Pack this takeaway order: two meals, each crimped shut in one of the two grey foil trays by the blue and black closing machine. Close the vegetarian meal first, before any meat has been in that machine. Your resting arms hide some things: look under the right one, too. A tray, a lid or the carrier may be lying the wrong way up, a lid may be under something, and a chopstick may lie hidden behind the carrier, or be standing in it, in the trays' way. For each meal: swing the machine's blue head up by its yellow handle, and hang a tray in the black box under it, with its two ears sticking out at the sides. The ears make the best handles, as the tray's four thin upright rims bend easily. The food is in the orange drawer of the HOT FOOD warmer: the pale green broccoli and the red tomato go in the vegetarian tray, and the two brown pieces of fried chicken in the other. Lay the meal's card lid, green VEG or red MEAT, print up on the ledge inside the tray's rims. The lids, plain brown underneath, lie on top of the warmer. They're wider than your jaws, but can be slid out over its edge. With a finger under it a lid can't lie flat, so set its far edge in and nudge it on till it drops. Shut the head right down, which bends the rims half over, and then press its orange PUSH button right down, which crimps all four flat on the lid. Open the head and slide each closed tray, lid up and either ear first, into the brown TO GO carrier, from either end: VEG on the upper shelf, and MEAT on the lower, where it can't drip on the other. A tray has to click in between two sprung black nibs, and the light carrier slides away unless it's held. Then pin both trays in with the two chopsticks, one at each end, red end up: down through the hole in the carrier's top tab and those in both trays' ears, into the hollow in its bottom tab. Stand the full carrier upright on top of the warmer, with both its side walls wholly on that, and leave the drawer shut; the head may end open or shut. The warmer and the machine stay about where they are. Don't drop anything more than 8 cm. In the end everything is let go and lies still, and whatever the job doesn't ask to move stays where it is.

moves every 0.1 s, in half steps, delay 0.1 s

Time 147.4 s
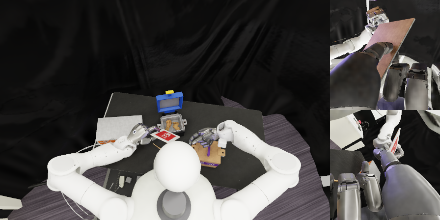C562 R537747331415482450531407480025e621694284 L495739345588542522519426565001e392699286

R491492488450534527500 L572474501550520534500e521500530
R494496489452534526500 L566480503550518534500
R494498491454532524500 L557480500547516531500
R494500493456532524500 L547484500543516530500
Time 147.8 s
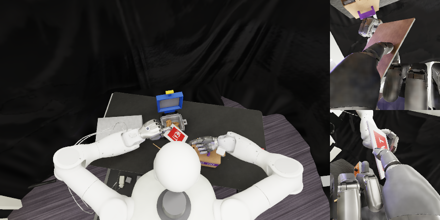C562 R535745329413455480546411501025e624696279 L508734345580553528543417534001e397696293

R497502495469522519500 L527490501531512520500e511500512
R499502496480514512500 L514494499521508514500e500512502
R500500498491508506500 L504502499510504508500
hold
